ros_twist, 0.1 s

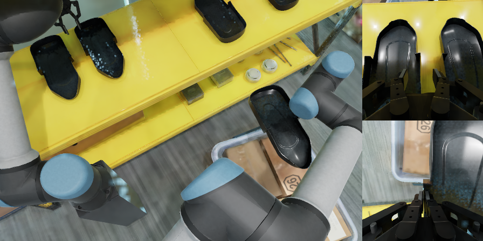R 752 127 100, 0 0 -100, -100 9 0, 3. L 195 859 113, 0 -65 -76, -100 3 -2, 42. Camera 186 -28 1004, 19 33 -92, 87 -50 0

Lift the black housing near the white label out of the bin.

right_twist: {linear: {x: -0.004, y: 0.031, z: 0.032}, angular: {x: 0.00, y: -0.01, z: -0.15}}
right_gripper: {position: 0.000}
left_twist: {linear: {x: 0.000, y: 0.000, z: 0.000}, angular: {x: 0.00, y: 0.00, z: 0.00}}
left_gripper: {position: 0.042}
